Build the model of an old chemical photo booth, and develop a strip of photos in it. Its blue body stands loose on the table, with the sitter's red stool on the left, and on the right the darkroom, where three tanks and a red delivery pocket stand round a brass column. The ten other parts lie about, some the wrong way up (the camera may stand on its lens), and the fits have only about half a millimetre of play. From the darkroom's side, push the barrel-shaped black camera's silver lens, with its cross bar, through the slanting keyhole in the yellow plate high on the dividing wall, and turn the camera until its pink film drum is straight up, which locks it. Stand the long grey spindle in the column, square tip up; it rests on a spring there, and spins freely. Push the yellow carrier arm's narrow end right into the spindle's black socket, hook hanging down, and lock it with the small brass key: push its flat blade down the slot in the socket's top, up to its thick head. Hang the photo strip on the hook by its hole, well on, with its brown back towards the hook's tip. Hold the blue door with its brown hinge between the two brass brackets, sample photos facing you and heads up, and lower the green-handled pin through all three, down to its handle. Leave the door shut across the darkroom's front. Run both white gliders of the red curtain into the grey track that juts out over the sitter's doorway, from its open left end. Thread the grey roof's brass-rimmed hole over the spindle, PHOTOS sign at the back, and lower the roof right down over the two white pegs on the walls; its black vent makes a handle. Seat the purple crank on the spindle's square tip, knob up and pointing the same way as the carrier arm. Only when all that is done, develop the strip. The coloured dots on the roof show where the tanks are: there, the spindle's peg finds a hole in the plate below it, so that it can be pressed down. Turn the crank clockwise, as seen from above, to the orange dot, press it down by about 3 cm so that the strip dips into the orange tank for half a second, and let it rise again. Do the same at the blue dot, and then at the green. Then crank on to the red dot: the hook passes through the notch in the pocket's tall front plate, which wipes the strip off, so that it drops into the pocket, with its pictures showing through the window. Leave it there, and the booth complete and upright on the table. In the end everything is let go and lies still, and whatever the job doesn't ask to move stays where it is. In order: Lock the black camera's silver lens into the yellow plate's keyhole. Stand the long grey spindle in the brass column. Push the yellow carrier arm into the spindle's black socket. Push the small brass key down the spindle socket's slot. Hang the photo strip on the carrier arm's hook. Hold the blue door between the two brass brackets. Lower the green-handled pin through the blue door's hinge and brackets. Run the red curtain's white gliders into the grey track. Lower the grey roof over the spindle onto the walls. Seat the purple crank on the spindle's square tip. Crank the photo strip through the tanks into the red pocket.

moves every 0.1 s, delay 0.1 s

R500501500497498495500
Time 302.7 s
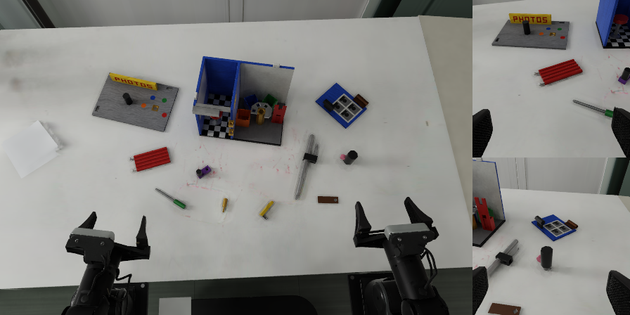C570 R581699299491531595600499509100 L440704291504546589599506492100

R500502500495496490500
R500502501492494484492
R501499502491493481492
R501497503490492479490
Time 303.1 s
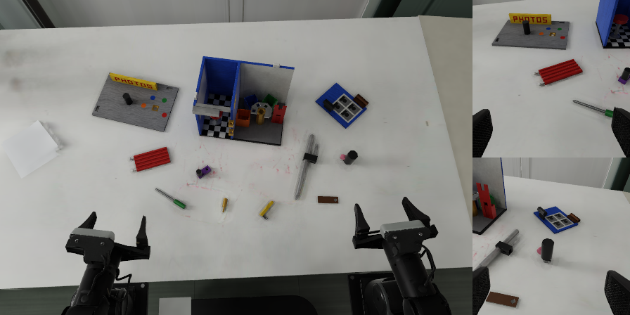C570 R581701299490537592599491514095 L440704291504546589599506492100

R501497504490491479494
R501498505490490478492
R501499505490489478494
R502499506490489479492
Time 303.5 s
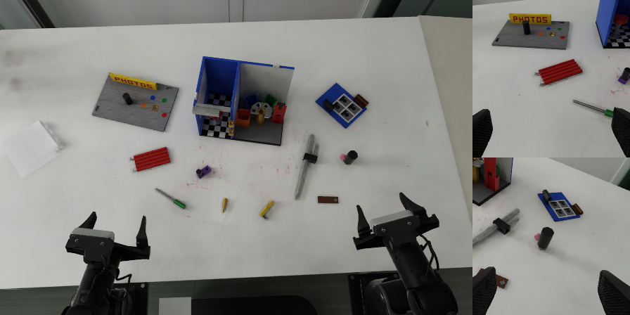C570 R580701300490549586592472526084 L440704291504546589599506492100

R502499507491490479494
R502498508491489480492
R501498509491488479494
R501499509491487479492
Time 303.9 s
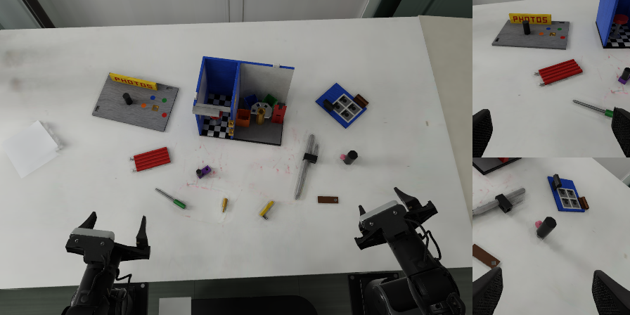C570 R581701301493560580581457540074 L440704291504546589599506492100

R501499509491487480494
R501500510491486480492
R500500511490486480495
R500501511491487481492
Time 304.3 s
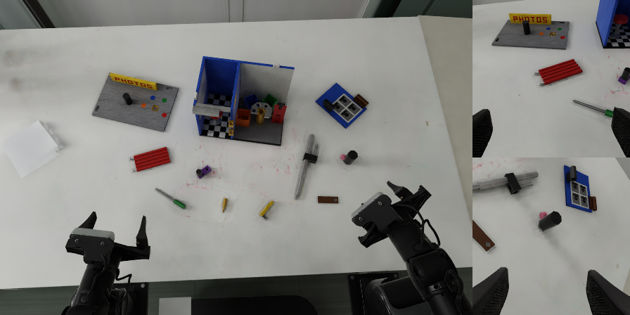C570 R580702304495569572562445556064 L440704291504546589599506492100

R500501512491487481494
R501501512491487481492
R501500513491486481494
R500501513492486481492
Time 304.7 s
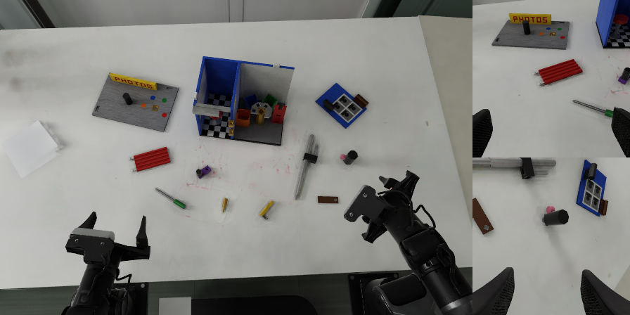C570 R580703307500576564542442569055 L440704291504546589599506492100

R500502514492485481495
R500503514491485481492
R500503515491485481494
R499504515491485481500
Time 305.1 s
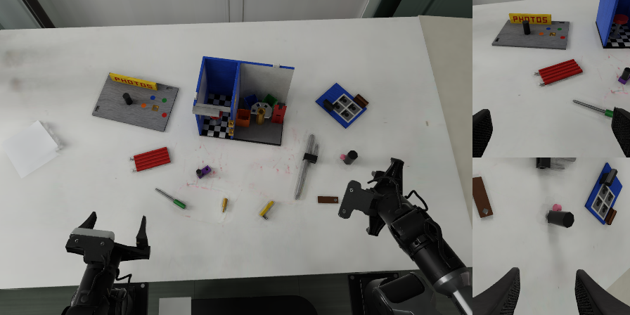C570 R579704311505582558518443580045 L440704291504546589599506492100

R499504515491485481500
R498505516491485481500
R498505516491485481500
R498506516492485482500
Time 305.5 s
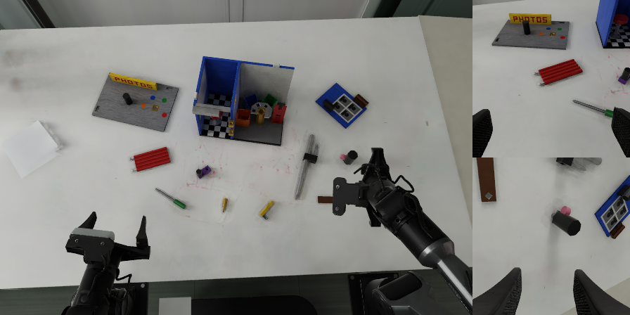C570 R578707315513586550493450587043 L440704291504546589599506492100

R498506516491484482500
R498507516491484482500
R498507516491484481500
R498508516491485481500
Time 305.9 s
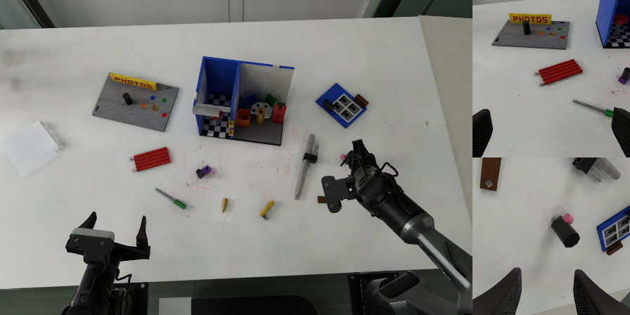C570 R576709320520587545470462587043 L440704291504546589599506492100

R498508515491485481500
R497509516491484482500
R497509516491484482500
R499505512493489487500
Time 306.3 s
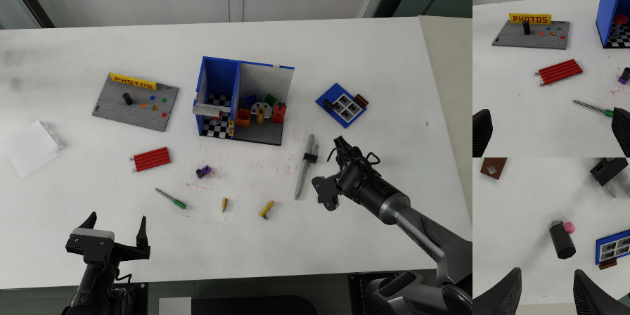C570 R574713325529586541449478583043 L440704291504546589599506492100

R499504510494491489500
R499504509495492490500
R499505509495492490500
R499504508496493491500
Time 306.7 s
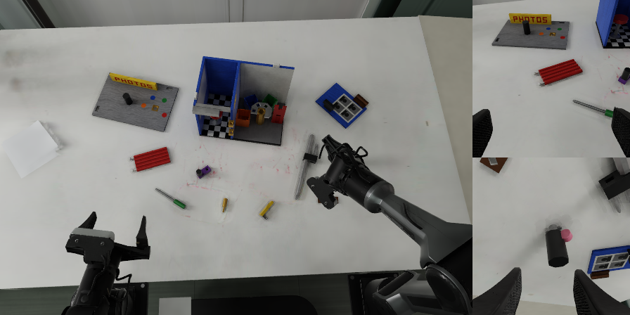C570 R572716328534586539439489578043 L440704291504546589599506492100

R499503507497494492500
R499503507497494493500
R498504507497494493500
R499503506497495494500
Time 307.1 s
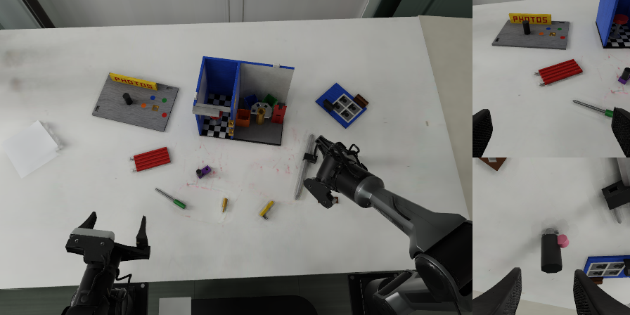C570 R571718329537585538433496575043 L440704291504546589599506492100

R501500504498497495500
R502498503499499497500
R503498502
R503498502
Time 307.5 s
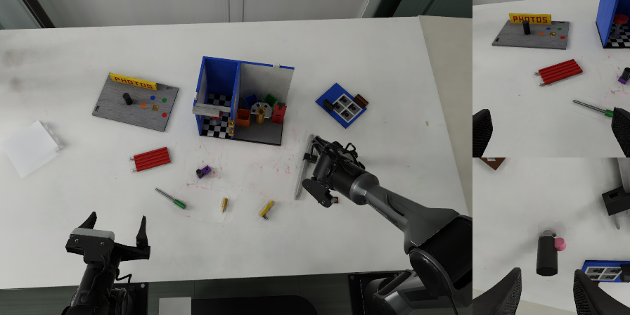C570 R570718330538585538431499573043 L440704291504546589599506492100

R503499502
R502499502
R501499501
hold
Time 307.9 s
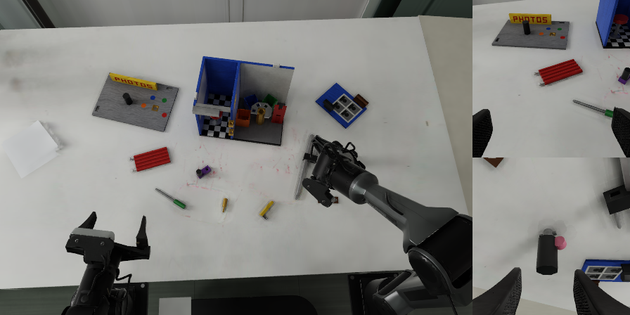C570 R570718330539584537431500573043 L440704291504546589599506492100

hold
hold
hold
R504505504
R508509507501500500500
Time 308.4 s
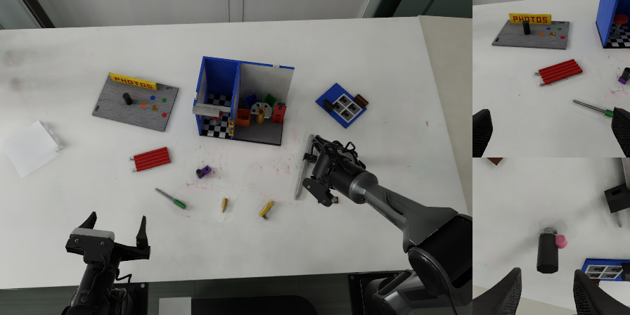C570 R571718331539584537431500572043 L440704291504546589599506492100

R510513509
R511516509
R510516505
R509515503
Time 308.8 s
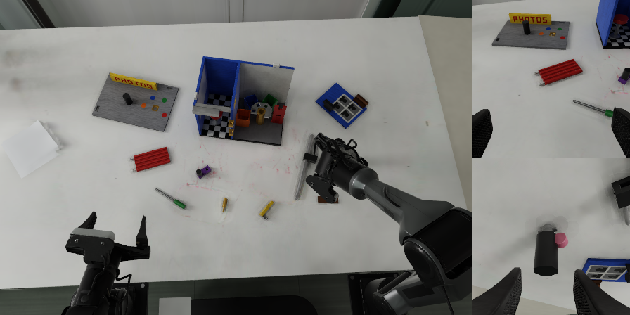C570 R574721334540583538430500572043 L440704291504546589599506492100

R506512502
R505511501
R504511501
R504512501
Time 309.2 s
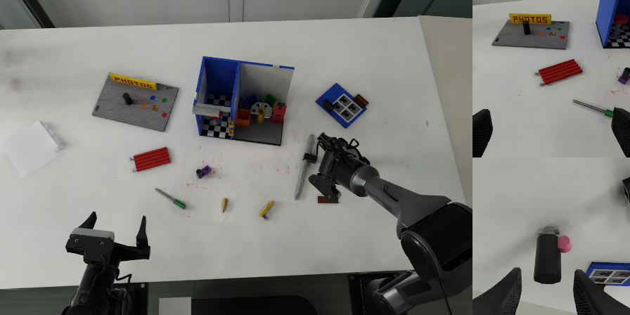C570 R576724335540583539430500572043 L440704291504546589599506492100

R504512501
R504512501
R505511501
R505511500
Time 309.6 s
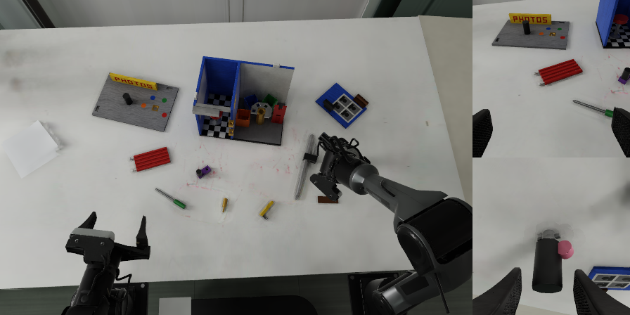C570 R577726336540583539430500572043 L440704291504546589599506492100

R503509499
R501507498
R500505497
R501504497
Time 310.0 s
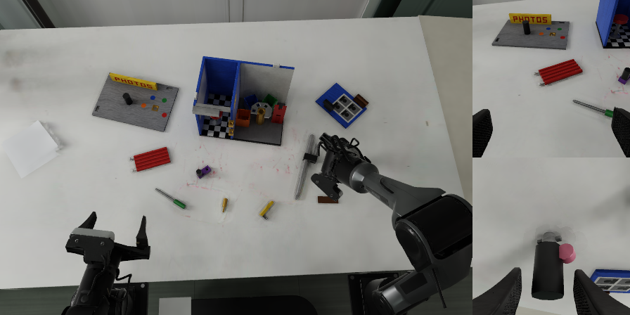C570 R578728337540583539430500572043 L440704291504546589599506492100

R501504497
R501503498
R500502499
hold
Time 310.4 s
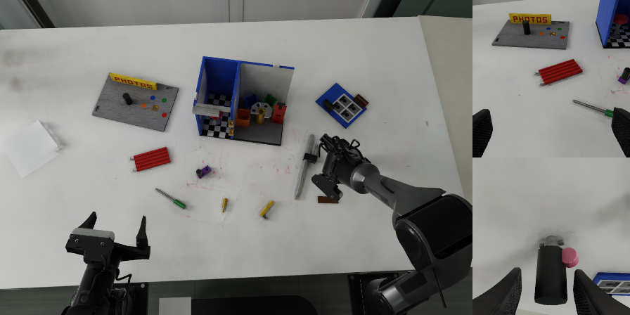C570 R578729336539584538431500572043 L440704291504546589599506492100

hold
hold
R500500500500500499460
R500500500500500499460
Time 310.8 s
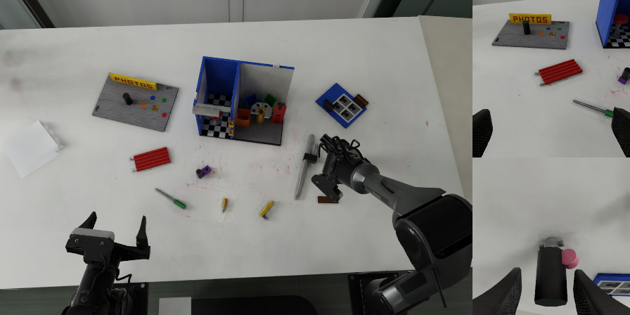C570 R578729336539584538431499572036 L440704291504546589599506492100

R500500500500500499472
R500500499499500499477
R500500499499500499477
R500500499499500499477
R501493498 L501490502498500500493
R502486497 L503480504495501499493
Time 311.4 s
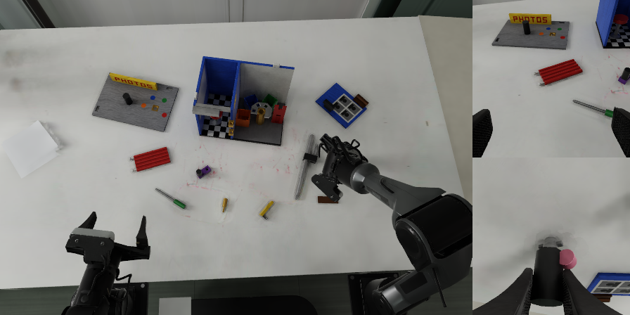C570 R578729336540584538431500572024 L440704291504546589599506492098

R501482499 L507468510494501499483
R498478503 L510462515493502498486
R497478505502500502490 L511464516494502498492
R492482512506500505490 L512466519494502498485
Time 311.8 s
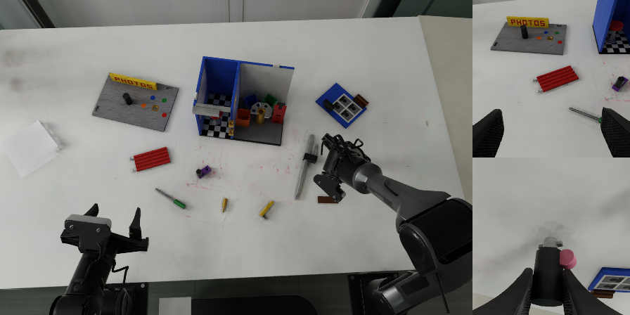C570 R579726335541584536431502572024 L441694294506551586599505490081

R488485518510500509490 L513468523494501498486
R484488523513500511490 L514469525493500498493
R482486526515501513490 L514470529494499499485
R481483527515501513490 L514473531494499500486
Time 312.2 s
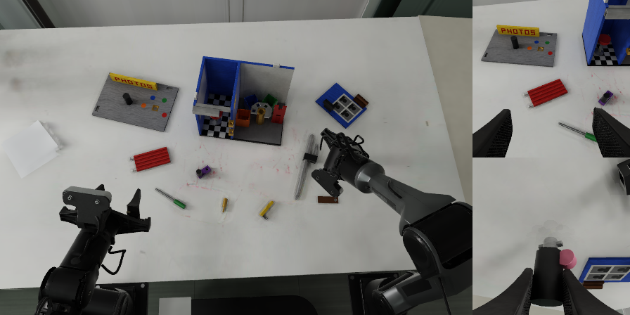C570 R576724339536584541431494572024 L445684302509557582599501487063

R482481527515501514490 L514475532494500500493
R483478527515501514490 L517479534494500499486
R482476527515501515490 L519483535494501499487
R481474527515500515490 L521486535494501499494
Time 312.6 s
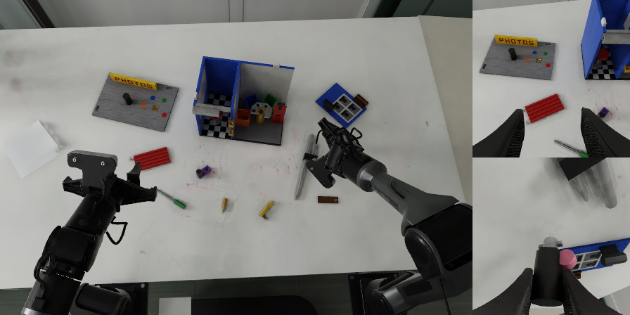C570 R571721345526582551435477572024 L449675313509562578599501488044

R480474526515500515490 L522489536494501499490
R480474525514500515490 L523492537494500499490
R480474524514500515490 L523495536494500499495
R479473524513500516490 L524500536494500499500
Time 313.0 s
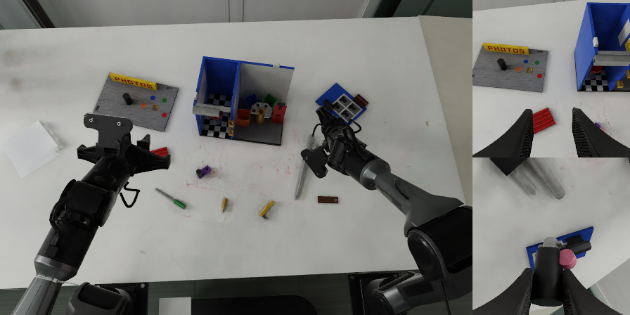C570 R566717351515579559440460569024 L455673326510568573599500487032

R479473523513499517490 L524502536495500500500
R479472522513499517490 L524504536495500500500
R478472520512499517490 L524508535495500501500
R477471519512498518490 L524511535495500501500
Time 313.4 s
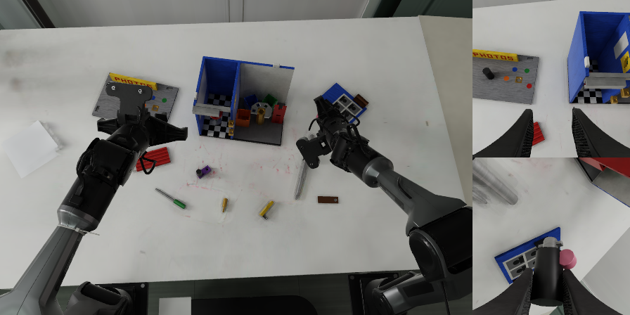C570 R560713356504574567448445565024 L462674338510572569599498487031

R477471518511498518490 L523513533496500501500
R474469519511497521490 L523517532496500501500
R470468519510497523490 L523520531496501501500
R477472515508497518490 L516514521497501501500
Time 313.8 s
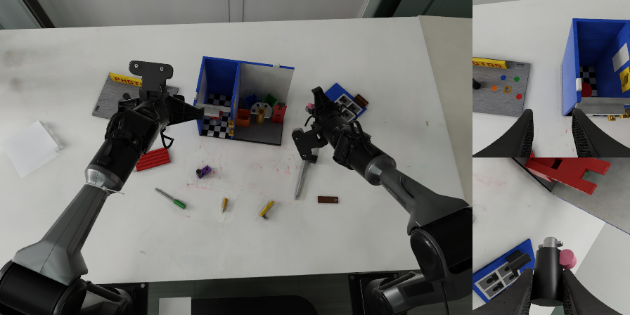C570 R553708361490569572459431560024 L469679350509576565599499487031

R475474513507497519490 L513512516497500501500
R472475513506496522490 L513510514
R467476513504496526490 L514513515497500501500
R464477512502495528490 L514516515496500501500
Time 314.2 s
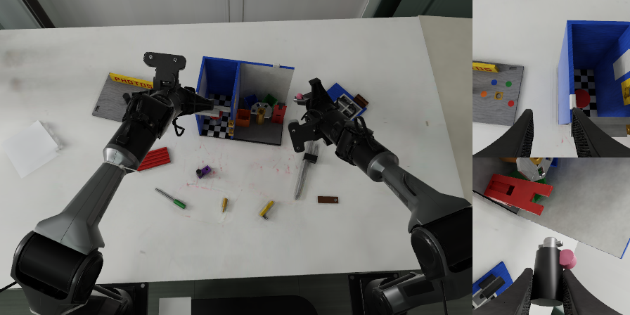C570 R545703364475562574470422555024 L473684356509578562599499487031

R464481509498494528490 L514516515497500501500
R465484506497492526490 L514516515497500501500
R466489503494492525490 L513517515
R467491501493492524490 L511518515
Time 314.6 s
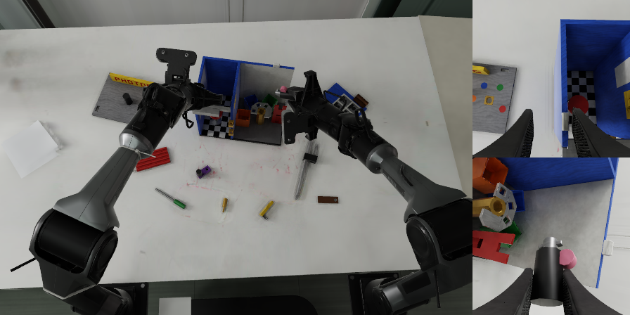C570 R535701366455556570489419558024 L477690361508581559599500487031

R469492499490493524490 L509520514
R470493496489492522490 L509519515500501500500
R471494494488492521490 L508511512
R472494492487491520490 L506503508
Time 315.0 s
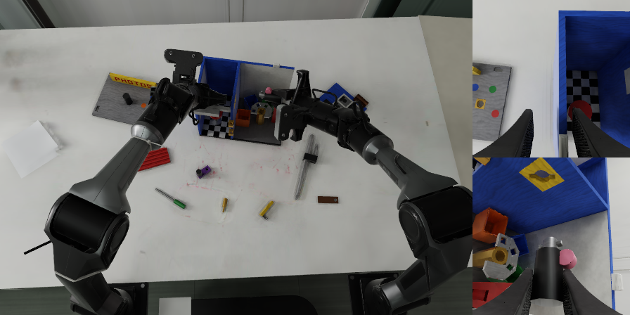C570 R525702365439553559503427568024 L478698365507583556599501487031

R480492495491494515490 L505497504
R484493493490494514490 L504496504502500499469
R486493492490494513490 L504496503502500499469
R488493493492494511490 L504497502502500499484
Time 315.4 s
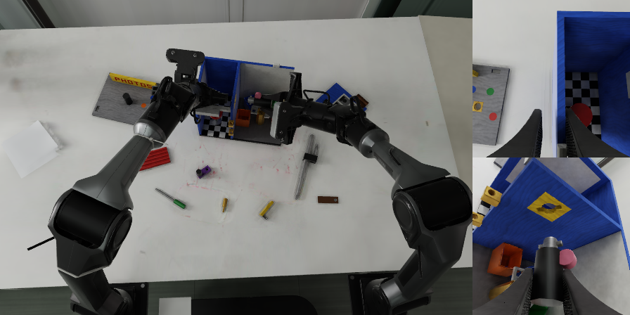C570 R519704362428550548508438578024 L479699365507582556599501487011

R491493497493497510490 L501498502501500500495
R494494501493499509490 L500498502501500499495
R493493502495499507490 L500498502501499499495
R492491502498499505490 L500498502
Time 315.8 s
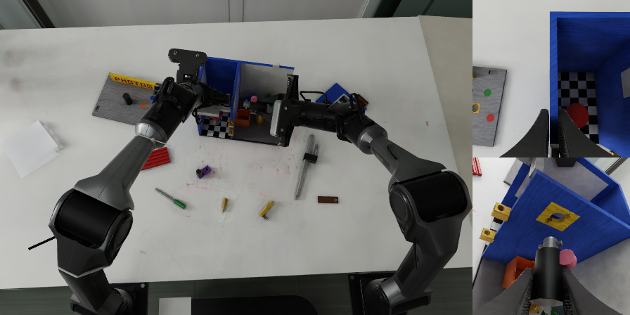C570 R517706360423549541511447584024 L480698365507582556599501486006

R490489501501498503490 L501498502
R488488500502498503490 L501498502
R487488500502498503490 L501498502
R489489500501498503490 L500498502
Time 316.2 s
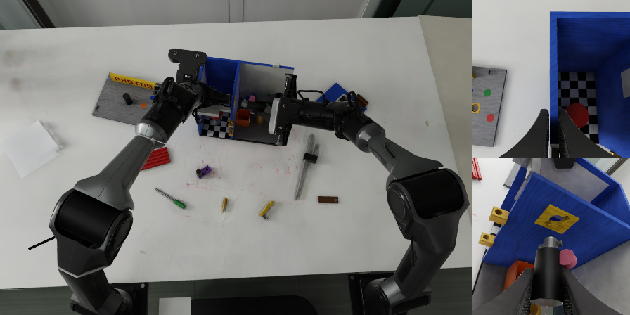C570 R515706360422549540511449585024 L480698365507582556599501486006

R493489502501499503490 L501498502
R495489502 L500498502
R496489502 L500498501
R497490502
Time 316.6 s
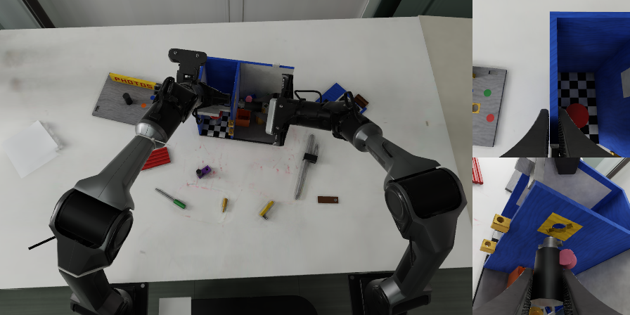C570 R514706360422549539511449585024 L480698366507582556599501486006

R497491501
R497493499
R498495499
R498496499
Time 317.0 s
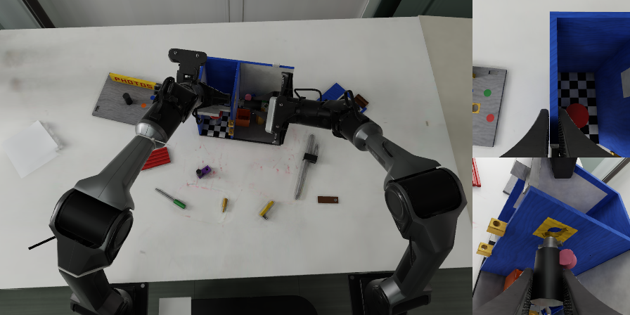C570 R513705361421548539511449585024 L480698366507582556599501486006

R499496500
R499497500
R500497500
R500498500
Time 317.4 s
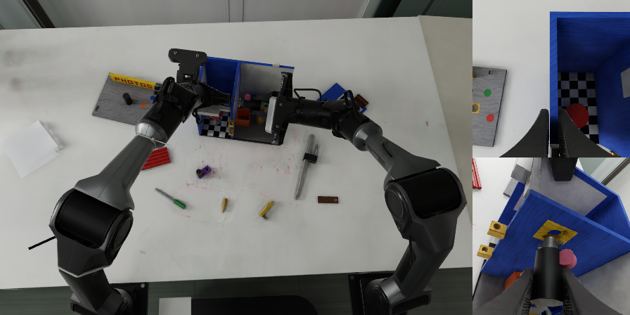C570 R513704361421547539511449585024 L480698366507582556599501487006

hold
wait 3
R499499501
R498498503
R498498503
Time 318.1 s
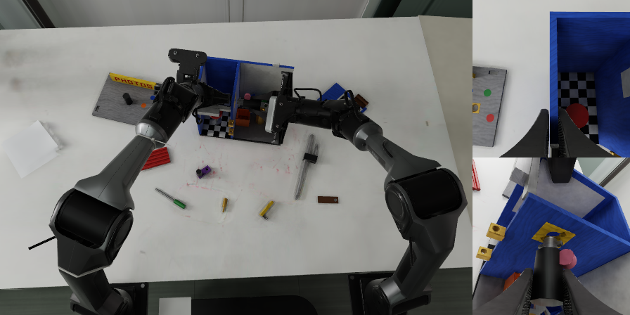C570 R513703361421546539512449585024 L480698366507582556599501487006

R499500502
R500503500
R500504500
R500504500
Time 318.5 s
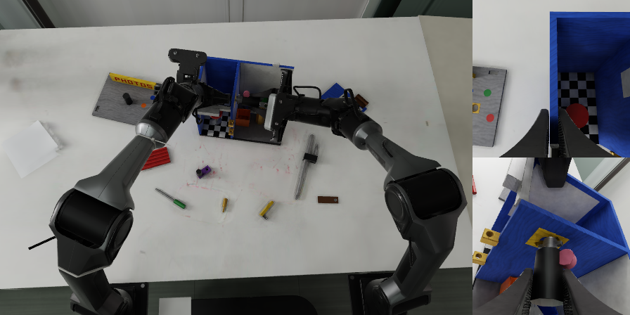C570 R512702361420546540513448585024 L480698366507582556599501487006

R500504500
R501504500
R501504500
R501503500
R501503501
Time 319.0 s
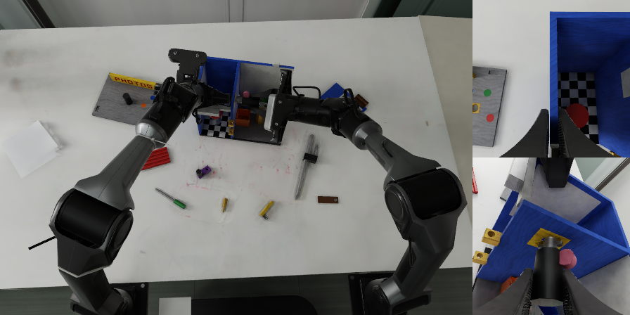C570 R512702361420546539512448585024 L480698366507582556599501487006

R501502501
R501502501
hold
hold
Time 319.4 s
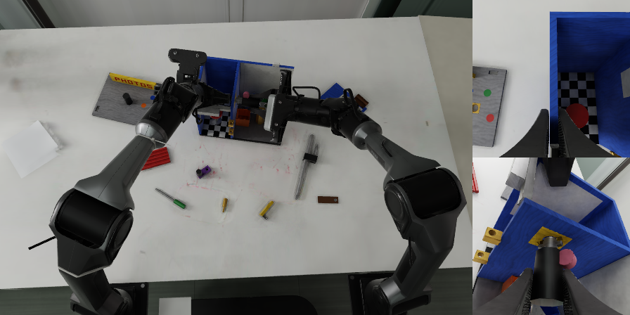C570 R512703361420546539512449585024 L480698366507582557599500487006

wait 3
R500501500
hold
R500501501
R498501501
R497500501
R495499502
R494498502
R493498501
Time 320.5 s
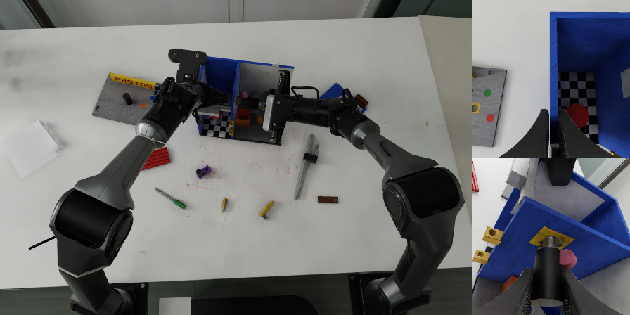C570 R511703362421547539511448585024 L480698366507582557599500487006

R493499500
R494499500
R496498500
R497499499
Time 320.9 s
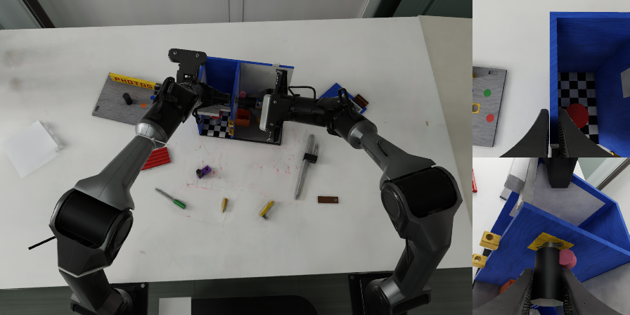C570 R510703362421547539511448585024 L480698366507582557599500487006

R498499499
R498499499
R498499499
R498499499
R498499499
hold
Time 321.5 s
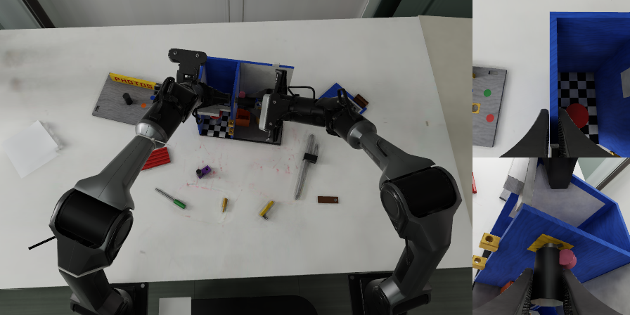C570 R510703362421547539511448585024 L480698366507582557599500487006

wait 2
R498500500500499499490
R498500501499498499490
R496500501
R496500501
